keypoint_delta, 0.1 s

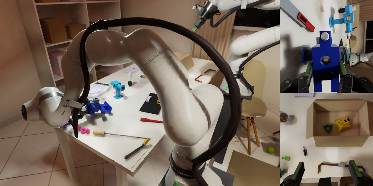R 438 236 1477, -41 87 29, 57 -1 82, 86. L -290 560 860, 57 39 72, 34 -91 23, 51. Camera 642, 0 48 88, 100 1 0

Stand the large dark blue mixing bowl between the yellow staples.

L502486496489531490517460508
